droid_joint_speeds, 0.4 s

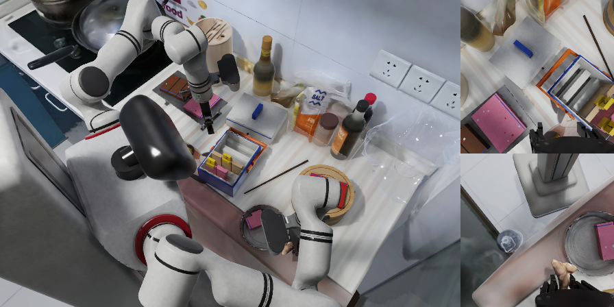R joints 44 80 -103 -101 -111 -112 69, 297 -240 68, -1 -1 -100, 29 96 -1, 24. L joints -64 -67 111 116 89 109 119, 273 190 153, 11 6 -99, -34 -94 -9, 62. Camera 9 -397 978, 27 46 -84, 86 -50 0

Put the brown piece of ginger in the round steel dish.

[0.31, 0.32, -0.39, -0.28, -0.02, 0.04, 0.35, 1.00, 0.94, 0.66, -0.44, 0.38, 0.01, -0.24, -0.31, 0.00]
